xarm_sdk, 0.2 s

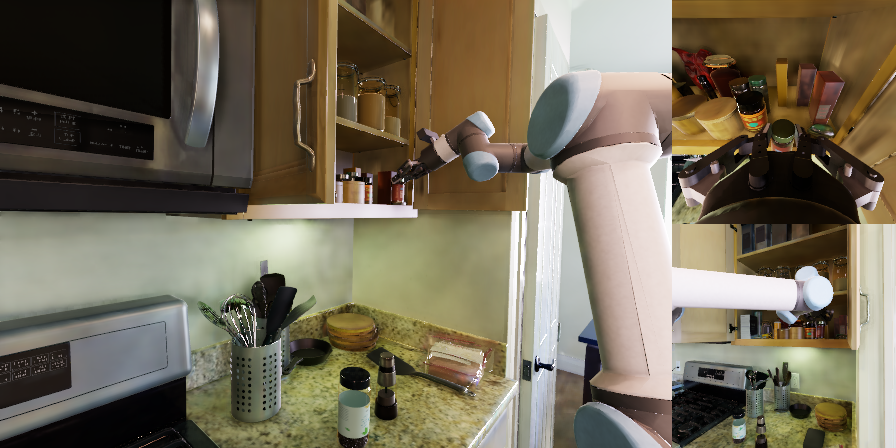R 715 -346 599, 88 1 -47, 0 -100 -2, 36. Camera 135 583 494, 68 -73 -4, -73 -68 2
arm.set_servo_cartesian([714.9, -346.3, 599.4, -178.1, -61.7, -1.7])
arm.set_gripper_position(361)

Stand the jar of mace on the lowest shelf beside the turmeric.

arm.set_servo_cartesian([699.1, -345.5, 603.3, -178.9, -62.1, -0.9])
arm.set_gripper_position(3)
